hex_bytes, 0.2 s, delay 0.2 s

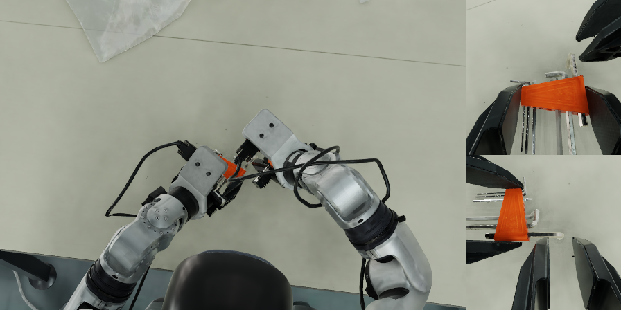R 43 975 311, -46 80 40, 66 1 75, 19. L -10 987 298, 56 53 63, 75 -1 -66, 50. Camera 1048, 0 95 31, 100 0 0

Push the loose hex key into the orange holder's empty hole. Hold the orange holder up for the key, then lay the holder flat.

7F384B79880F8037FEC2778E7F986780B7D9808E58
